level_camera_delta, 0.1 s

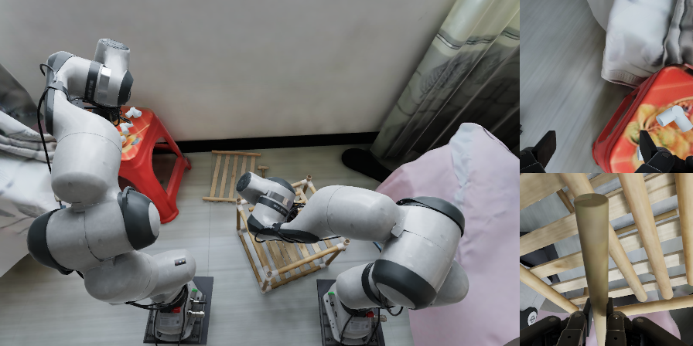R 171 989 407, 60 80 -5, 5 3 100, 18. L -526 729 591, -44 87 -24, -48 0 87, 89. Camera 1345, 1 84 54, 100 -2 0

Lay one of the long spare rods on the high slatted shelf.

R482503483501482501482 L500500500500500500501
